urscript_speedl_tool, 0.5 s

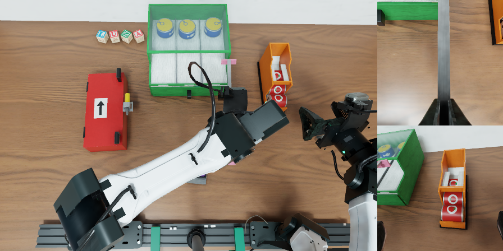R 337 551 231, -25 40 88, 97 13 22, 94. L 126 604 213, 12 85 52, 99 -12 -3, 9. Camera 785, 2 95 32, 100 -3 0

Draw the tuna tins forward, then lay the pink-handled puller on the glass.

speedl(in_tool([-0.026, 0.019, -0.051, 0.12, 0.15, -0.11]), a=5) # right
rq_move(1) # right
speedl(in_tool([0.101, 0.013, 0.126, -0.06, -0.04, 0.02]), a=5) # left
rq_move(255) # left
